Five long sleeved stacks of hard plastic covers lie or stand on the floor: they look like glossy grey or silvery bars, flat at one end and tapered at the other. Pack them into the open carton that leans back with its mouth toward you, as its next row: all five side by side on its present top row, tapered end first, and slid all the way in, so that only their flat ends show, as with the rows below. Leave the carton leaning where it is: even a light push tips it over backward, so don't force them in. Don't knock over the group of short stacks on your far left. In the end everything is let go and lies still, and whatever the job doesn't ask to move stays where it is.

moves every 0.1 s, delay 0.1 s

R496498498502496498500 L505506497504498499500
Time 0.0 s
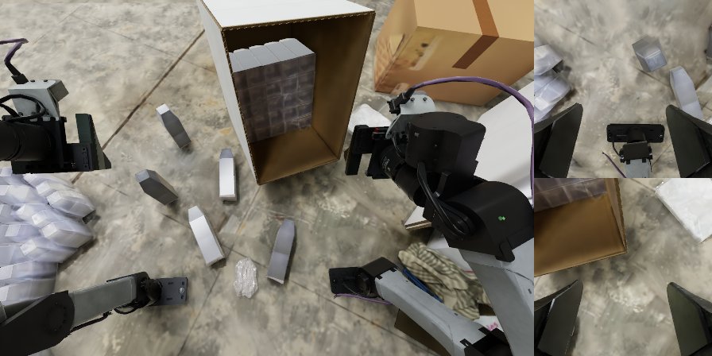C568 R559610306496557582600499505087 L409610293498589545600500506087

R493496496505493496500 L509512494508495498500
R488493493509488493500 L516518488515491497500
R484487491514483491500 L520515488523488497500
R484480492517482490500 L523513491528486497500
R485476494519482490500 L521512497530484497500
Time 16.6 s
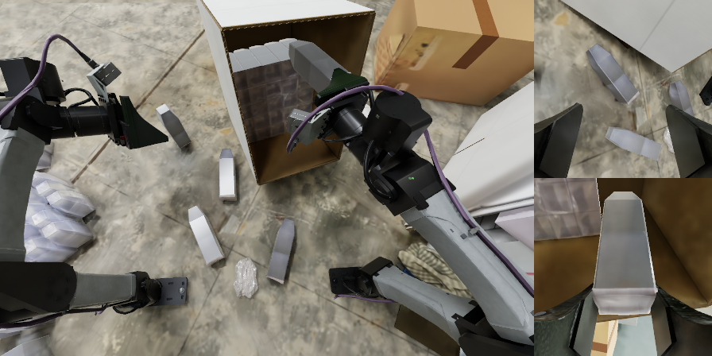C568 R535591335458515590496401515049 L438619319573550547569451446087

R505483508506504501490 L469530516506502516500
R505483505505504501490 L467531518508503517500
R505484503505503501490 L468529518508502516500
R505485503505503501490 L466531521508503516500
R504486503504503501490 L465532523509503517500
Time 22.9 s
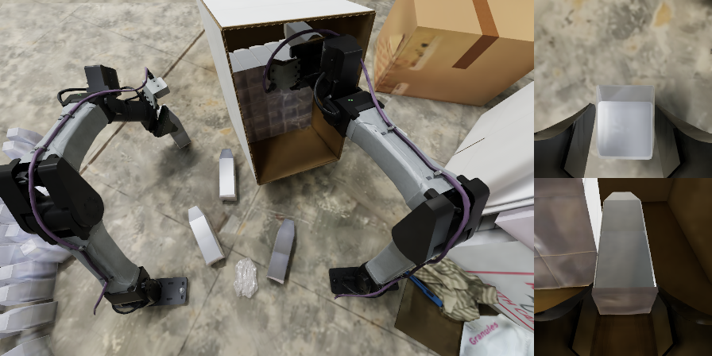C568 R531603377469522593493402521063 L426657355559564549563500422054

R502498504 L501507499498500500460
R500501503 L501507499498500500460
R500501503 L501507499498500500460
R500502502 L500507499
R501503494498501500511 L499500498500500500490
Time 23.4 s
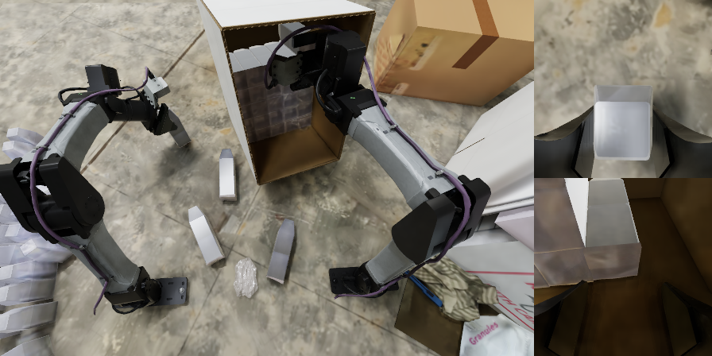C568 R531600377470520593493402519076 L426657356560564548563500422049

R501503486498500500511 L498492497502500500490
R502499473498499500507 L501480493502499499490
R503494460499498500500 L504468489502498497490
R503483450501496501500 L510459481498496493490
R499474444502495503500 L516450472495494489490
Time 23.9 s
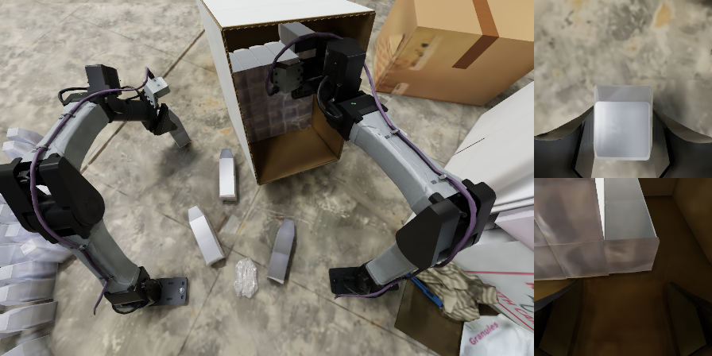C568 R533603373470523593492403522086 L426657355560564548563499423049

R495478444501492503500 L522443466491493485490
R492488445499490503500 L526440463490492482490
R490500446496488503500 L528443460488492479490
R487506446494485503500 L529446458486492478490
R483508445493483503500 L530450456485492477490
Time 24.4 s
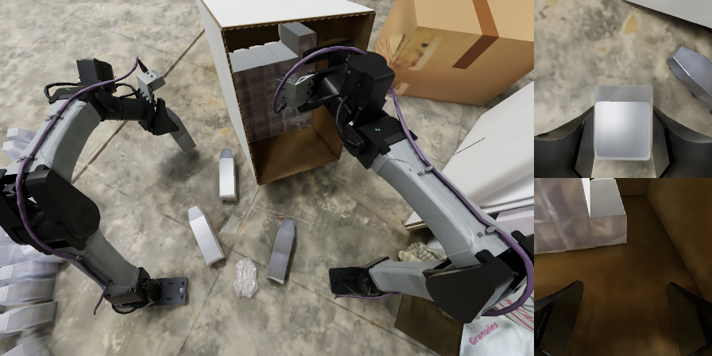C568 R533594355464517592495402517086 L433647346564563544569479431049

R482508444493482504500 L531451455484492476490
R481509443492481504500 L532452455483492476490
R481511443492481504500 L531451456483492475490
R481512443492481503500 L531451456483492475490
R481515442491481503500 L531451455483492475490
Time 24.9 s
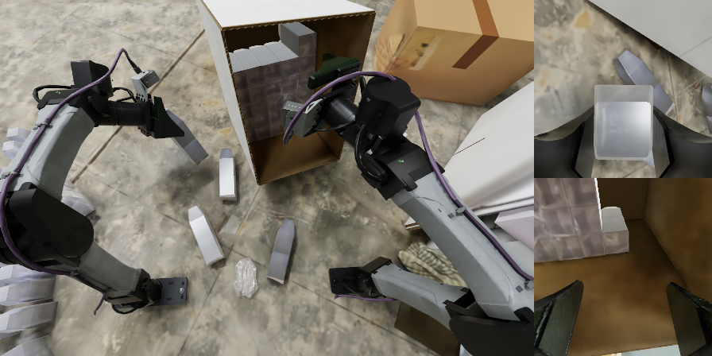C568 R529592338448517584498402519086 L442639334573557539568449447049

R482515442491480503500 L531451455483493475490
R482516442491480503500 L531450457484493475490
R483517442491480503500 L530451458484493475490
R482517442490480503500 L530451460485493475490
R483518442490481503500 L530451463486493475490
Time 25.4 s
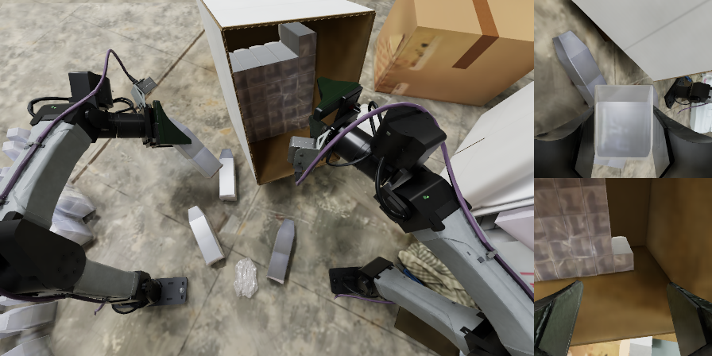C568 R525591321433516572500402522086 L452630320581548534558423471049

R483518442490481503500 L530451464487492475490
R484520442490481502500 L530451467487492475490
R486520442490481502500 L529451468488491475490
R487520444491481502500 L530451472489491475490
R487520445491482501500 L529451473489490476490
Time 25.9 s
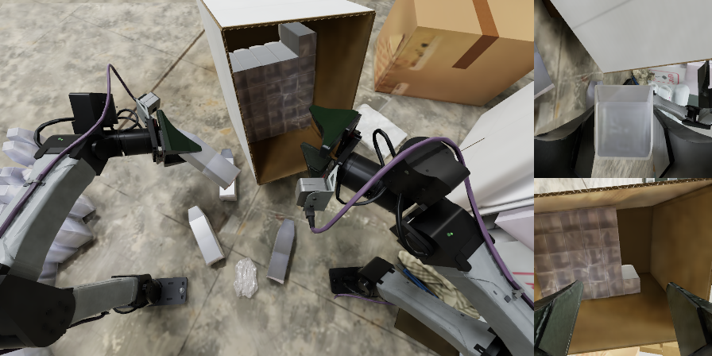C568 R520590303420514558501403526086 L464622308586536535540408498049

R488520449491483501500 L529451476489490476490
R489520453491484500500 L528451479490489476490
R493521462491487499500 L525455483491487478490
R494521469492489499500 L521458487493487480490
R496521475493491498500 L514460491496487483490
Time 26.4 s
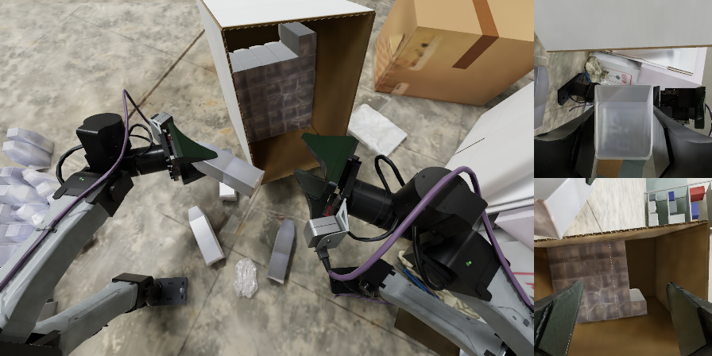C568 R516590289411512544502404529086 L477614299590524538516404522049

R497521480494493497500 L509462494498488485490
R498519483495494497500 L506465495500489487490
R499518485495495497500 L505468495501490489490
R500518487495495497500 L503470494503491490490
R501518487495496497500 L500472495505493491490
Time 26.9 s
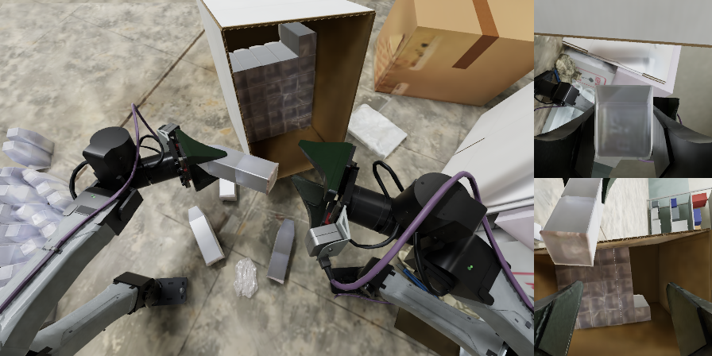C568 R515591286410512541501405531086 L483610296588519543503407536049

R501517487495496497500 L499472495506493491490
R500514489496496498500 L499471494506493491490
R499509493497497499500 L501470492506493491490
R499506496 L500470492507494491490
R499503498 L497471494508495492490
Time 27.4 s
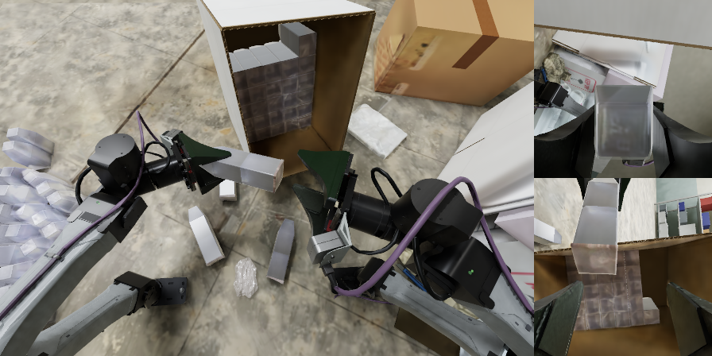C568 R516595284409516538498406535086 L485609295587518546497409541049

L494473496509495493490
L493474496510496494490
L494474496510496494490
L494473495510497495490
L495475496510497495490
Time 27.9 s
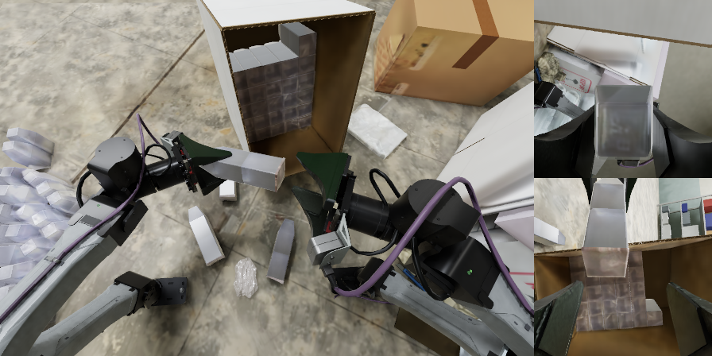C568 R515595283409517537498407536086 L486607295586516548494409541049

L496480497508498496490
L498489500505499498490
L499496502
R500498501 L499500502
R500498501 L500501502
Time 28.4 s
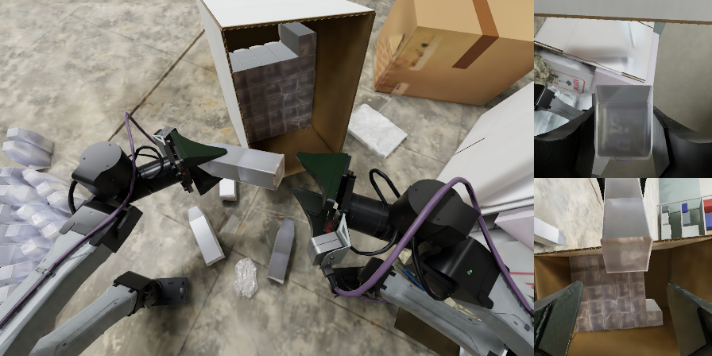C568 R515595283409517537497407536086 L485601294586509550490406534049

R500498501
R500498501
hold
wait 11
L509498499500503500490
L517497499499506500490
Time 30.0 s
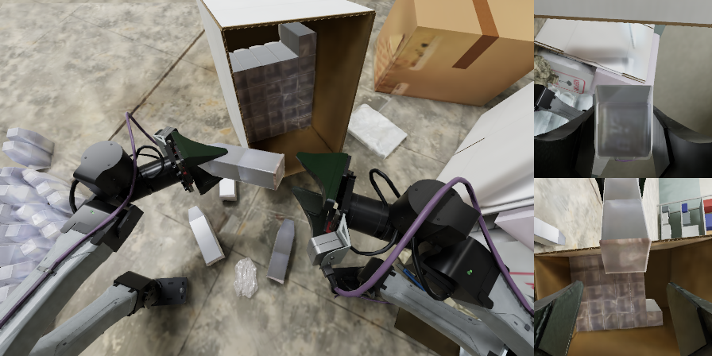C568 R515595283409517537498407536086 L485602294586510550490407534049

L528494498499509500490
L536492494499512500490
L534491492500511500490
L528492492500509500490
R500499500501500500483 L516496494500505500490
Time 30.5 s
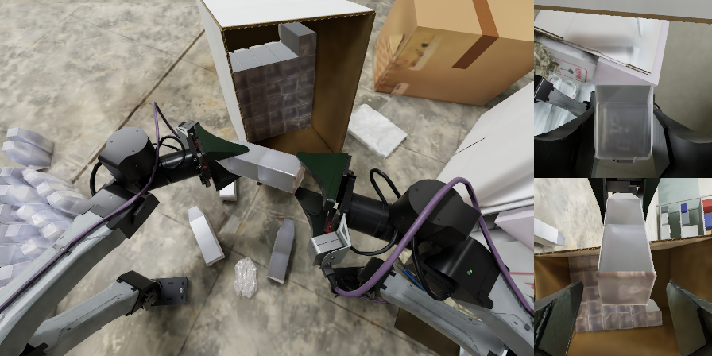C568 R515595283409516537498407535086 L496600294591511539495407537049

R500499500501500500483 L508498496
R500500500501500500460 L503500498
R500500500500500500460 L502500498
R500501500500500499460 L502500498
R500501500500500499460 L502500498
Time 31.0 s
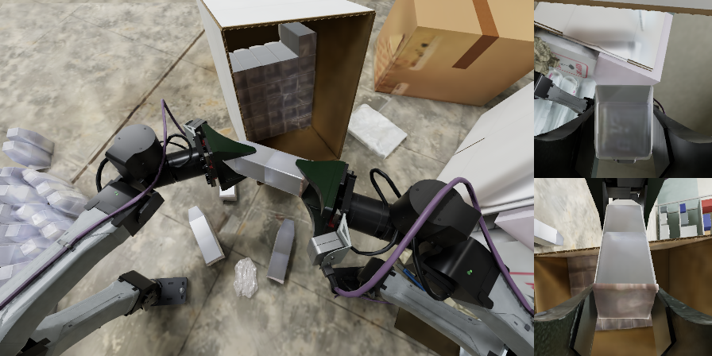C568 R515595283408516537498406535049 L498599293592511537496407537049

R501501500500500499460 L502500498
R501500500500500500460 L502500498
L502499498500501500539
L501499497500501500539
L499498492501501499535
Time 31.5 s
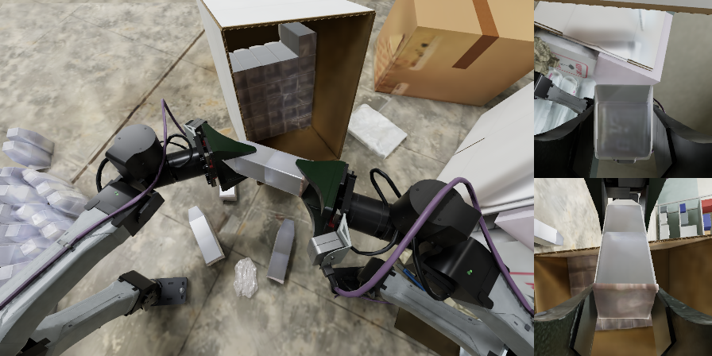C568 R515595283408516537498406535049 L499599292593510536496407536068

L495500489501500499500
R502501502 L489497479503501499500
R505502504 L484494469504501499500
R512499505501500500490 L474500466504499502500
R518497505502501500490 L468510467503497507500
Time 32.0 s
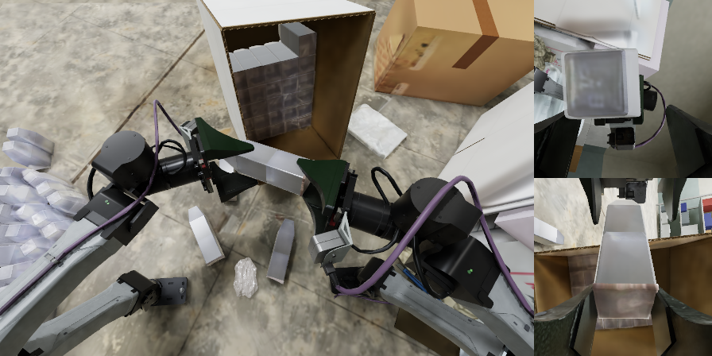C568 R517595284409516538498407536049 L497593286593505535494405530087

R523493503504502500490 L465528474500496514500
R527488501505502500490 L465542480497495519500
R527484502507503500490 L467556486494494524500
R526482504507505500490 L469562487493495526500
R521479509508507499490 L471563488493495528500
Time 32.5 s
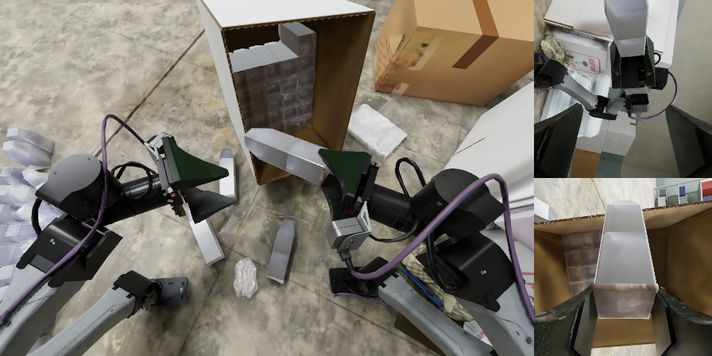C568 R527595290413516546500406534049 L487596276590515540505403525087

R518478514509509499490 L471561489494495528500
R514478520509511498490 L471557490495495529500
R512480527509513497490 L470556491496495529500
R511480533510516497490 L470555491496495529500
R510481538510518496490 L470555491496495529500
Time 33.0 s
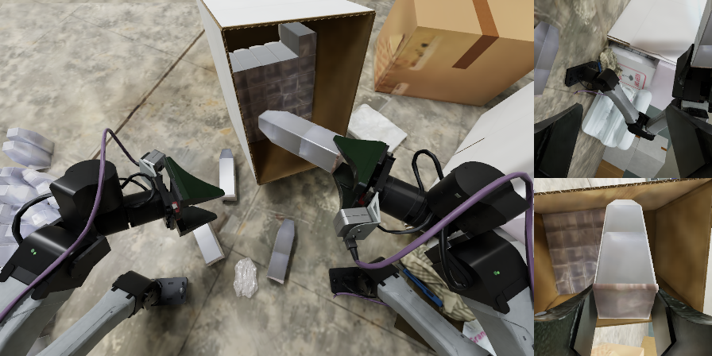C568 R531591295418516554500404528049 L479614274579544543533411530087

R510478540511519497490 L470555490496495528500
R508471539513519498490 L470554490497495528500
R507468538515519499490 L471555489496495528500
R507468538515519499490 L471558489495495529500
R507465537516518500490 L470562489494495529500
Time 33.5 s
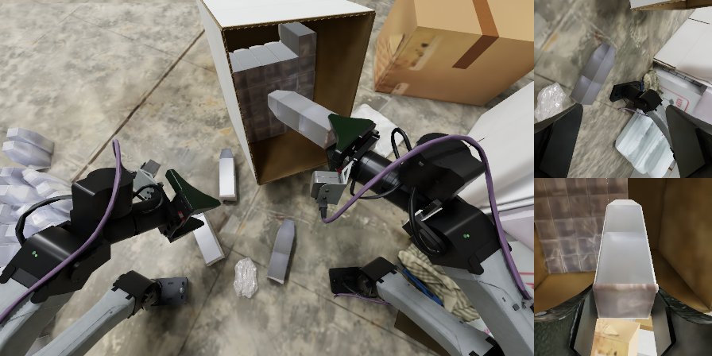C568 R531594309430522568496404527049 L472628272560565547556424534087

R507465538515518500490 L468564490493494529500
R505466538515517500490 L468564491493494529500
R504466538515517500490 L468564491493494529500
R504467535514515501490 L470561491493495526500
R504468530514514502490 L471555491494495523500
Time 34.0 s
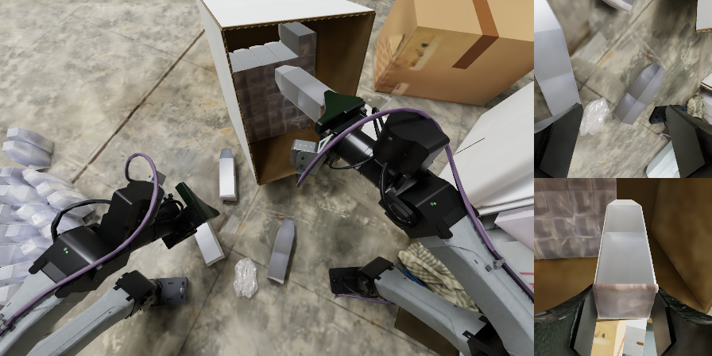C568 R530593323443522580493403521049 L466645270537580547574444538087

R504469524513511503490 L474546492495495519500
R503469519512509503490 L478539494496495515500
R503469516511508503490 L481535495496495512500
R502470514511507504490 L483532495496496510500
R502472512510506504490 L485528495497496508500
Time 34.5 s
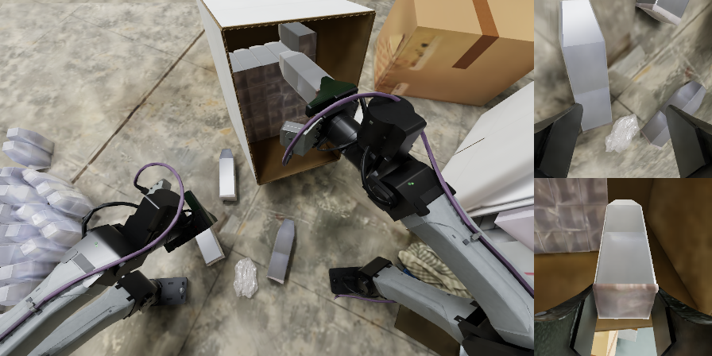C568 R530592331451519585492402518049 L461656269521586546581459541087

R502474510509505504490 L487524495497497507500
R502475509509504503490 L488523495497497506500
R502475509509504503490 L488524494496497505500
R502475509509504504490 L488526494496497505500
R502476510508504504490 L488526493496497505500
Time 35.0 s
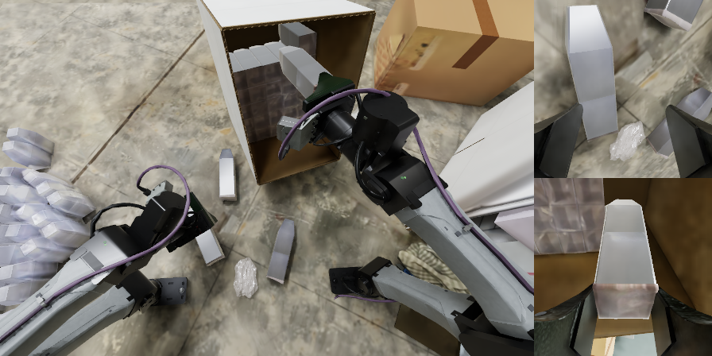C568 R529592334452518586492402517049 L460660270518587546582461541087

R503475508508504504490 L489522494496497504500
R504474506508504504490 L489519494496497504500
R504474504508504504490 L489517494496497504500
R505474504508504504490 L489517493496497504500
R505474504508504504490 L489517492496497504500
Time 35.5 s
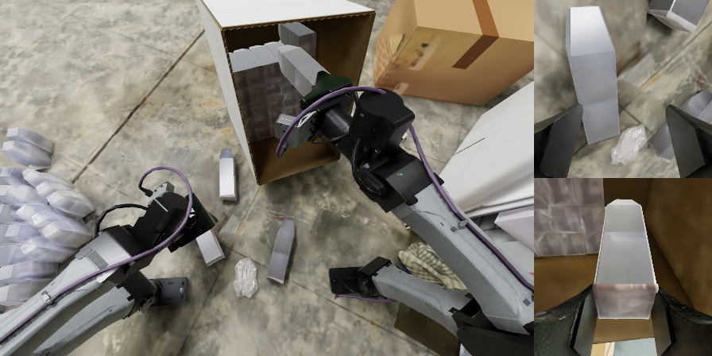C568 R528593335452518586492402517049 L460662270518587547582461541087

R505474504508504504490 L488517492495497504500
R504477504507504504490 L490514493496498504500
R504486503505503502490 L493508496498498503500
R502495502503502501490 L495505497
L496503498
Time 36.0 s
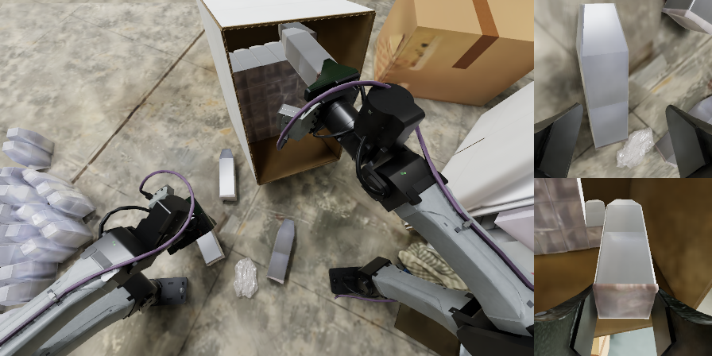C568 R530586336454510588496401510049 L458665269515588545583464544087

R500503500 L497502498
R499505500 L498501498
R499506500 L498501497
R499506500 L498501498
R499506500 L499501498
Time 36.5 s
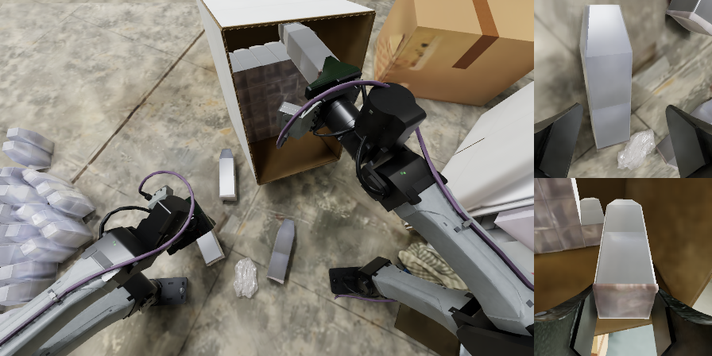C568 R530585336455509589497400508049 L458666268514589544582465544087

R499506500
R499506500
R499506500
R499505500
R499505500
R499503499
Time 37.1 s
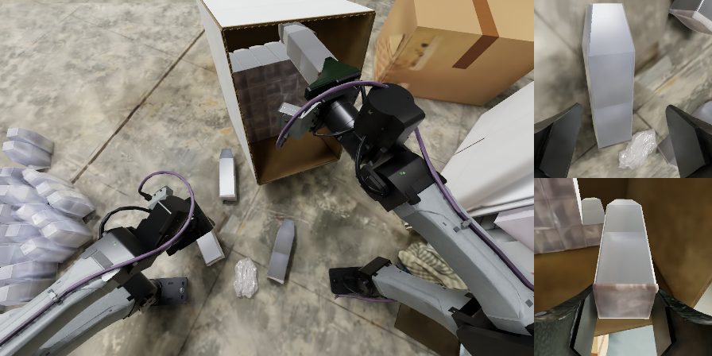C568 R530585336455509589496400508049 L458666268513589544583466545087

R499503499
hold
hold
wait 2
R496500510499500500490 L500509499495501504500
R492501520499501499490 L501519498490503508500
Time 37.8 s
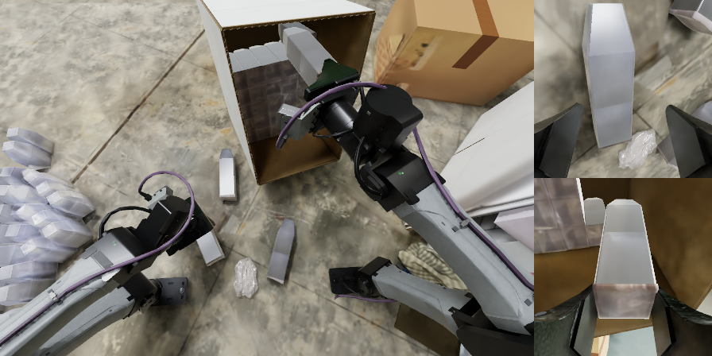C568 R530587336455510589496401509049 L458666268513589544583466545087

R490504530498502499490 L501525498487503511500
R491500534499502499490 L502525499486503512500
R494496536500503500490 L505518503489503509500
R496495538500504500490 L508513507491503508500
R498495536501504501490 L508512507492503507500
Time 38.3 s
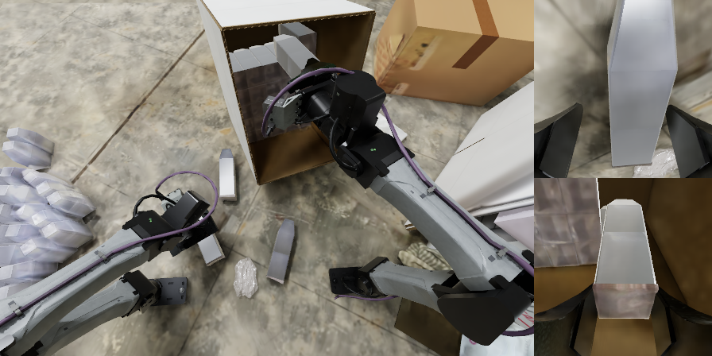C568 R524595348457519588491402517049 L455678265497597523586491550087

R498498536500503500490 L508509507494503505500
R498499536500503500490 L508506507496503503500
R497497538501503501490 L509500508
R497500537501503501490 L509497508501503499500
R498500534501503501490 L508495507502503498500
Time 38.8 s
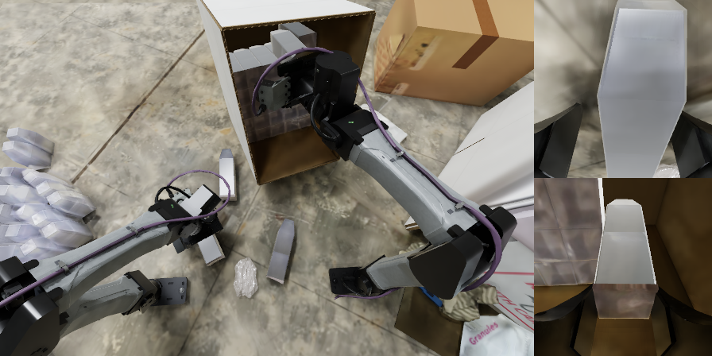C568 R521600362460523589490403520049 L455683265489599513587503550087

R499500532501503501490 L508495507502503498500
R500500527 L508495507502503498484
R501500524 L508495507502503498484
R503498516500502500528 L507496505502503499460
R504497511500502500528 L504498503501502499460
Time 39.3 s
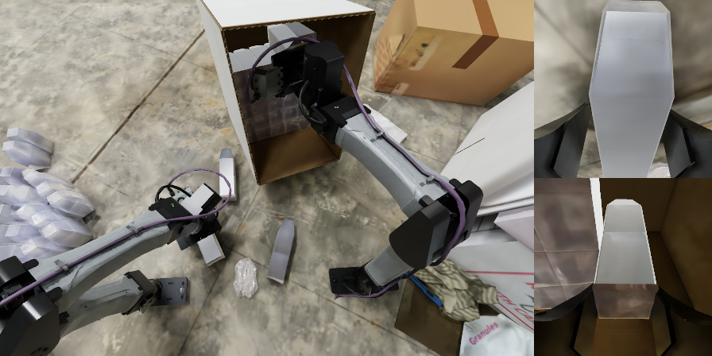C568 R518603372462522590490403520049 L457683266491598515587501549066

R505496507500502500526 L501499501500501500460
R506499506 L500500500500500500460
R505500505 L500500500500500500460
R505500505 L500500500500500500460
R505502505
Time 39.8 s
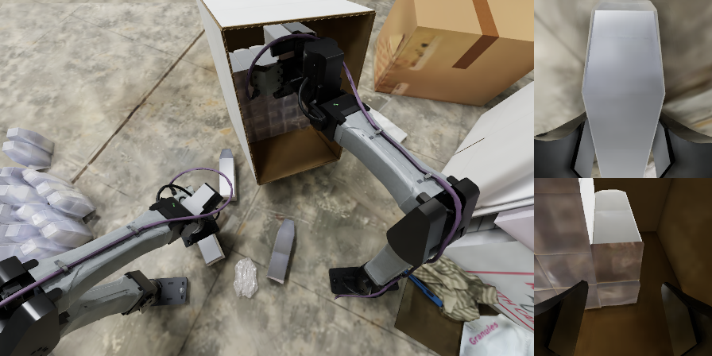C568 R518601373462521590491402519076 L458682267491598516588500548049

R506503496498501500511 L500498500
R507502487498500499511 L500497500501500499490
R508498473498499500507 L500490501505500496490
R511493461499498500500 L500484501508500493490
R511481450501496502500 L499471502513499489490
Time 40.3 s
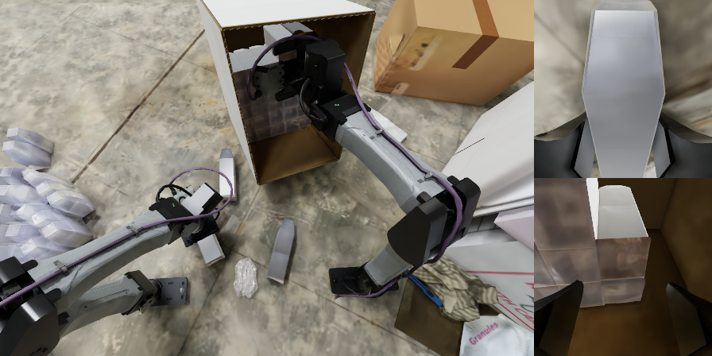C568 R520604372463523590490403521086 L458681267493598517588498547049

R509472446503494503500 L496464502515499486490
R504475444502490504500 L496461503514498485490
R497485444500487504500 L497462502512497485490
R491494443498483505500 L503465502509496485490
R488499443497481505500 L510464503508495484490
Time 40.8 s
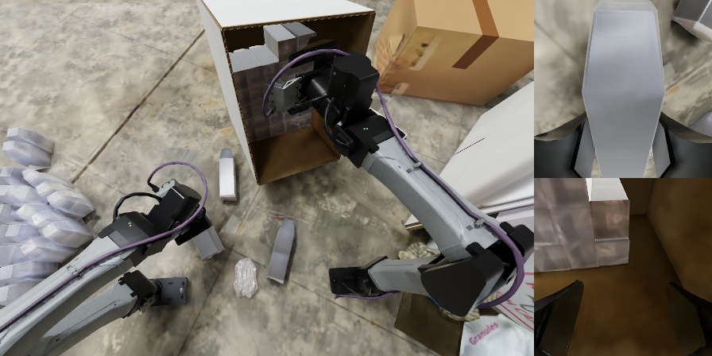C568 R526595355458518589492402516086 L458666271509592539585473545049

R487501442496479505500 L516460507508493482490
R486501441495479506500 L521454511510491480490
R486503440495478506500 L524451513511490478490
R485505439494477506500 L525451514511490478490
R485508439493477506500 L527451514511490477490
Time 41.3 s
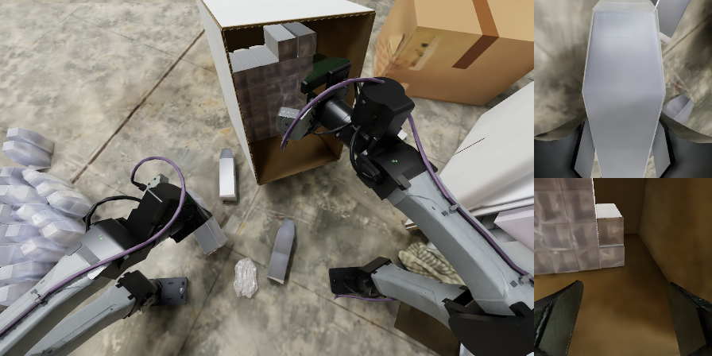C568 R525592338442514580495401514086 L462653275519585550576455547049

R485508439493477506500 L529448516512490476490
R486510439492477506500 L530445518514489475490
R486511438492476505500 L530441521516488475490
R486512438492476505500 L529439523517487475490
R487513438492476505500 L527437525518486474490
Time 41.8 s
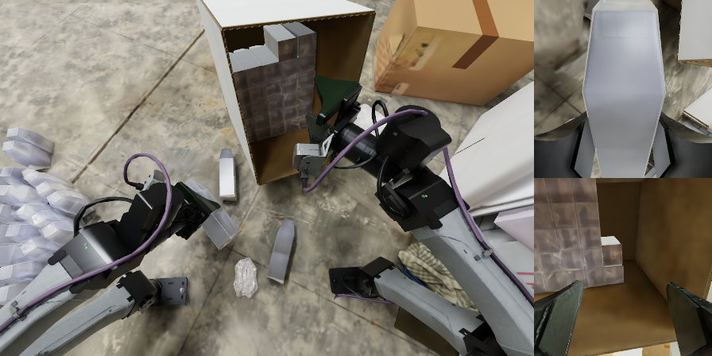C568 R523589320425510565499401514086 L471641278529575559563439548049

R487514438492476504500 L526436526518486474490
R488514438491476504500 L526435526518486473490
R488514438491476504500 L527432526518486473490
R488515438491476504500 L527432525518486472490
R489516438491476504500 L527432525517486472490
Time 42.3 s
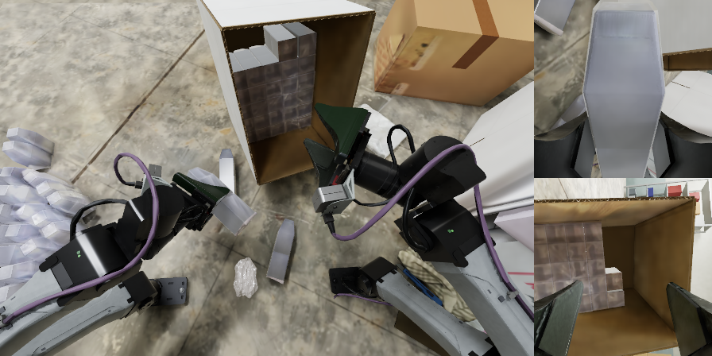C568 R521587302412504547503401515086 L479626283534559573544422543049

R490517440491477503500 L525432525517486472490
R491517446491479502500 L523432524516487472490
R492517454491481501500 L520435521516488473490
R493519463490485500500 L516441517514490475490
R494520469490487499500 L514446514513491477490
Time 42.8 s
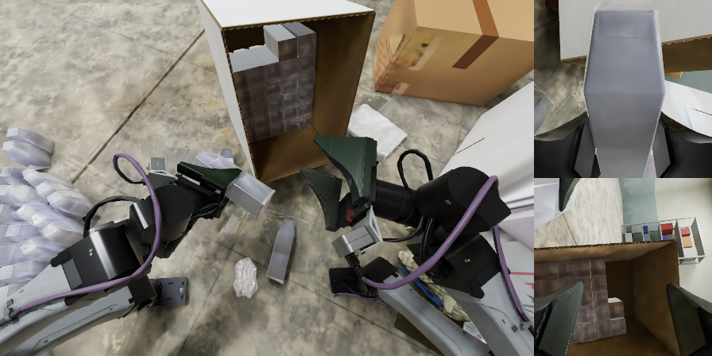C568 R520585286404499528506401516086 L488613290534543583525410536049

R495520472491489499500 L511449513511492479490
R496519476492490499500 L510452511510493480490
R497519478492491499500 L508454509510494481490
R497518481492492498500 L506459507509495483490
R497517483493493498500 L506460506508496483490
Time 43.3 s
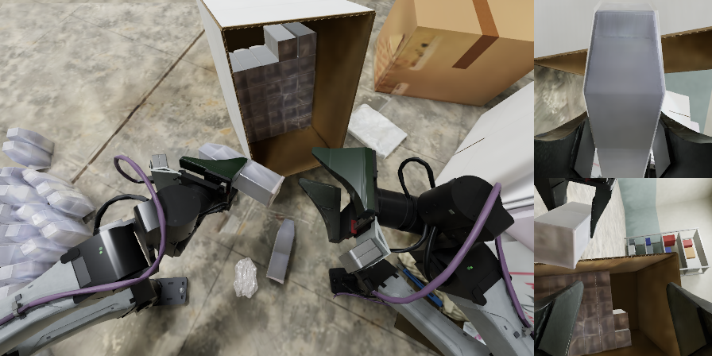C568 R519586281402498521506402518086 L492606293533534588516406531049

R497517485493494498500 L506460506508496483490
R498517486493495498500 L507460506508496483490
R498517486493495498500 L507460505508496483490
R499517487494495498500 L505463504507497484490
R499515489494496498500 L503465504507497485490
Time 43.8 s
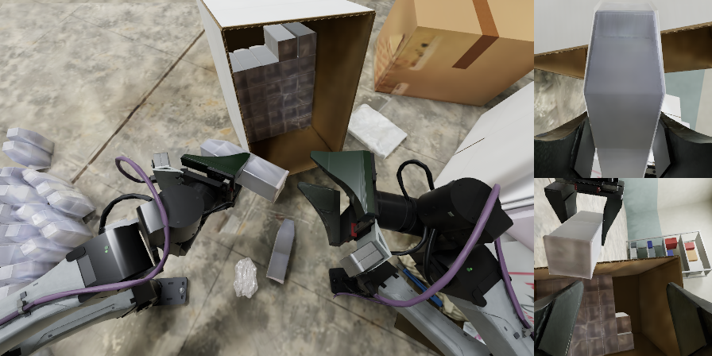C568 R518587279402498519505402520086 L493604294532531590511405528049

R499511494496497498500 L501467503506498486490
R499507497497498499500 L502468503506498486490
R499503499 L502469502506498486490
L502469502505498486490
L501471502505498488490
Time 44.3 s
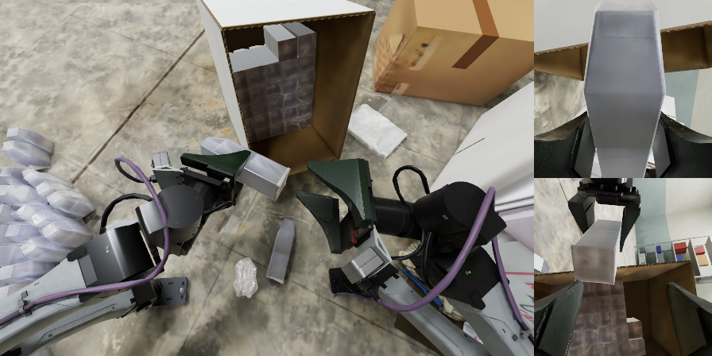C568 R518590277401501515503403525086 L494602294532528590508404527049

L501476501504499490490
L500484500503500493490
L500492499502500496490
L499496499
L499499498
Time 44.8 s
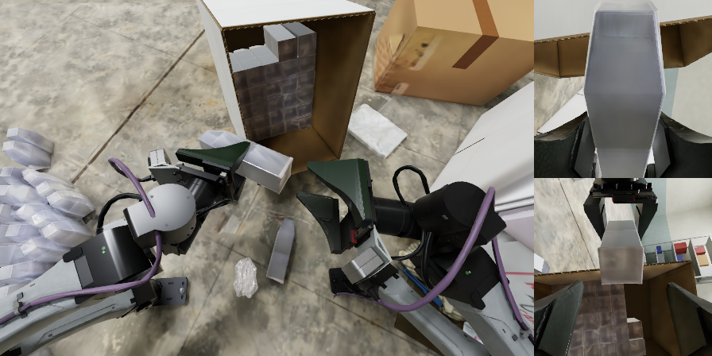C568 R518590277401501515503403525086 L495595295533521592498403523049

L498501499
L498502499
L499503499
L499504500
L500505500
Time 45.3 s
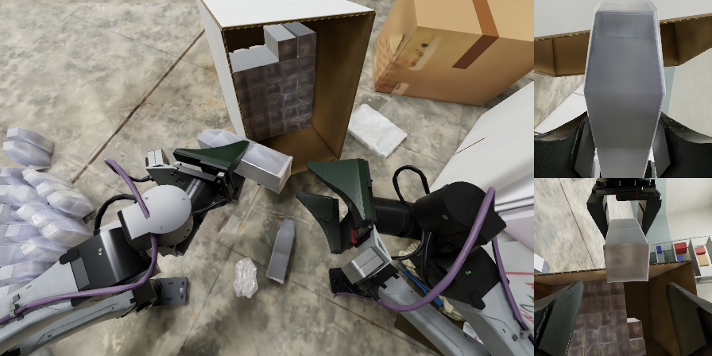C568 R518590277401501515503403525086 L494594295533520592497403522049

L500505500
L500505500
L500505500
L500505500
L500505500
L500504500
L500503500
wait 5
L503500500
L507498499500501500490
L517496496500504500490
L527494493500506500490
L534493491500507500490
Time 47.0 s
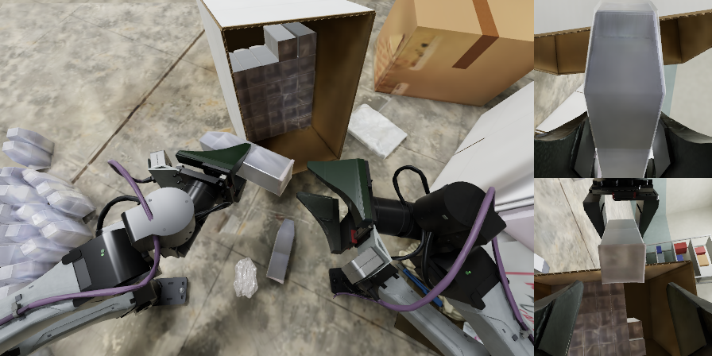C568 R518590277401501515503403525086 L496595293535521591498403523049

L537489490500508500490
L531486491501506499490
L526485492501505498490
R500500500500500500483 L517488496501503498490
R500500500500500500483 L511491499
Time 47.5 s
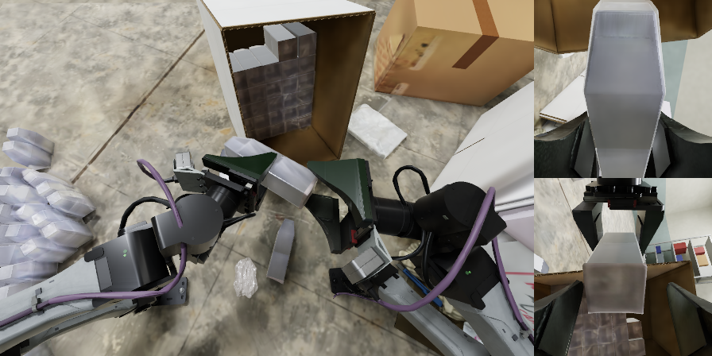C568 R518590277401500515503403525083 L507594289543522588502403524049

R500500500500500500460 L507491502
R500500500500500500460 L507491502
R500499500501500500460 L507493501
R500499500501500500460 L507498501
R500499500501500500460 L507497501
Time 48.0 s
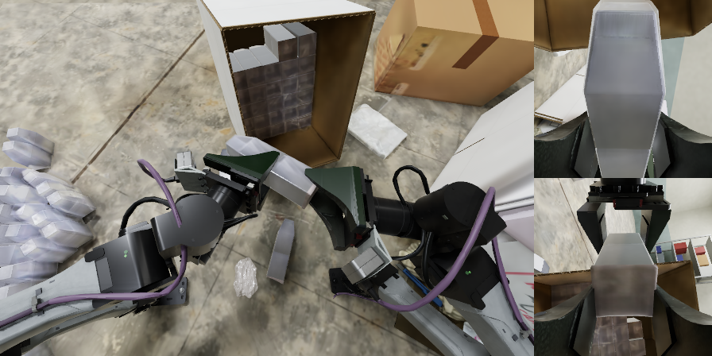C568 R518590277401501515503403525049 L507593289543521588500403523049

R500499499500500500460 L506498500
R500499498 L504499499499501500539
R499500498 L502500498499501499539
R499500497 L499499492500503499534
R499500498 L494501487500503499500
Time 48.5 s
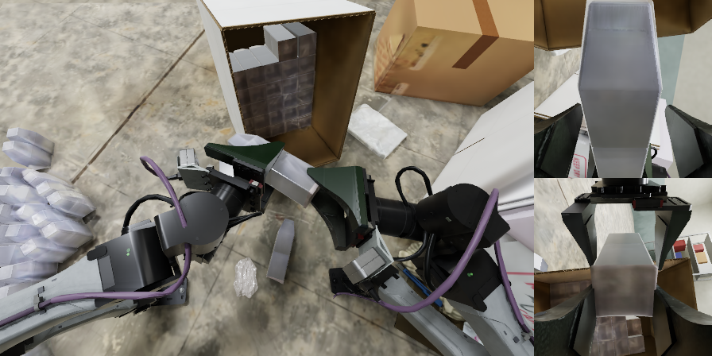C568 R519589277401500517504403525049 L509591289544520588500403522086

R502500500 L487499476501506498500
R505501502 L480497466501507497500
R511499507501501499490 L475501460502508500500
R516497512501503499490 L475507458502509503500
R519494516500505498490 L479527463501510512500
